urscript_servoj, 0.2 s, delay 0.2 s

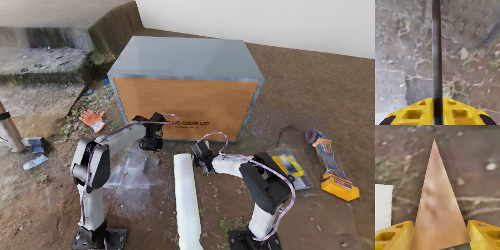R joints 35 103 53 -6 17 23, 364 -114 29, 60 6 -80, 11 -99 1, 49. L joints -26 116 94 -60 -5 -23, 382 136 79, 17 2 -98, -6 -100 -3, 9. Camera -100 -41 807, 67 1 -74, 1 -100 0
servoj([0.6141, 1.7984, 0.9252, -0.1129, 0.2951, 0.4070]) # right
rq_move(121) # right
servoj([-0.4600, 2.0238, 1.6406, -1.0413, -0.0893, -0.3954]) # left
rq_move(232) # left

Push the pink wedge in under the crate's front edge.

servoj([0.5976, 1.8526, 0.9571, -0.1070, 0.2787, 0.4032]) # right
rq_move(151) # right
servoj([-0.4611, 2.0169, 1.6403, -1.0259, -0.0964, -0.3971]) # left
rq_move(255) # left
